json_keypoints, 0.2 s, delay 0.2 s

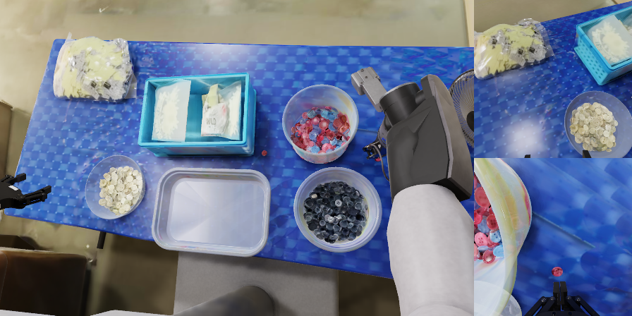R 370 -324 42, -1 0 -100, 34 -94 0, 0. L 265 430 177, 53 -21 -82, -38 -93 -1, 70. Camera 150 -197 869, 24 22 -94, 6 -97 -22
{"right": {"points": [370.8, -323.0, 161.6, 366.7, -314.1, 41.6, 373.5, -332.9, 41.6]}, "left": {"points": [201.1, 454.8, 275.3, 247.5, 388.2, 176.0, 281.8, 471.8, 177.1]}}

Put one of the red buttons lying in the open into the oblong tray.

{"right": {"points": [371.7, -321.1, 148.4, 362.6, -297.5, 28.4, 379.9, -345.5, 28.5]}}
